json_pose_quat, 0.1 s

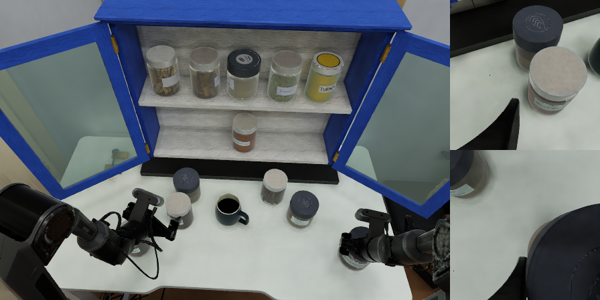R 230 -356 148, 36 -8 -93, -21 -98 0, 86. L 294 191 182, 71 -29 -65, -37 -93 0, 99. Camera -90 4 965, 62 2 -79, 4 -100 0
{"right": {"position": [0.230, -0.356, 0.148], "rotation": [0.019, 0.976, -0.106, 0.188], "gripper": 0.086}, "left": {"position": [0.294, 0.191, 0.182], "rotation": [0.081, 0.891, -0.171, 0.413], "gripper": 0.099}}

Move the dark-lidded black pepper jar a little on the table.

{"right": {"position": [0.231, -0.357, 0.153], "rotation": [0.020, 0.975, -0.101, 0.196], "gripper": 0.075}, "left": {"position": [0.295, 0.191, 0.182], "rotation": [0.082, 0.891, -0.171, 0.413], "gripper": 0.100}}
